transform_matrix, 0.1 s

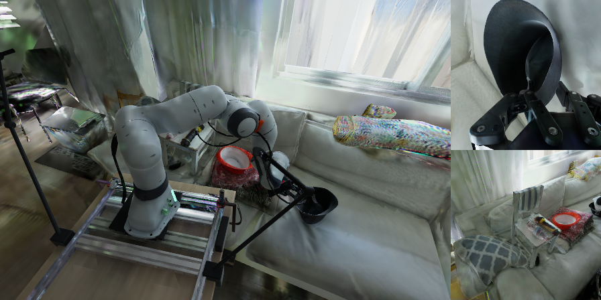R 360 -594 136, 0 -72 -70, -1 70 -72, 40. Camera -488 -376 1135, 74 16 -65, 21 -98 0
matrix: -1.000 -0.014 -0.002 0.360 -0.009 0.695 -0.719 -0.594 0.012 -0.719 -0.695 0.136; gripper: 0.040

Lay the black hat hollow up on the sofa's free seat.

matrix: -0.999 -0.026 -0.024 0.360 0.000 0.687 -0.727 -0.571 0.036 -0.726 -0.686 0.216; gripper: 0.063
